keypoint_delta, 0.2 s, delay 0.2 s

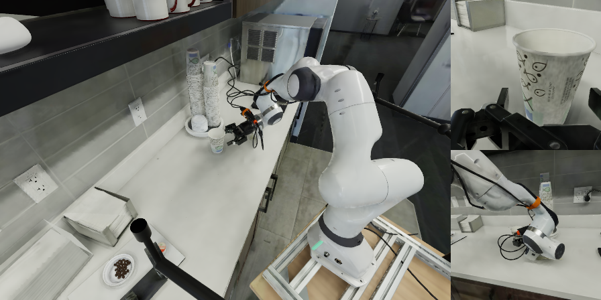R -11 694 846, -88 22 -42, -43 1 90, 83. Camera 758, 0 67 74, 100 0 0

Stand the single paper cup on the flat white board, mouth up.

R466511490501506500501504500
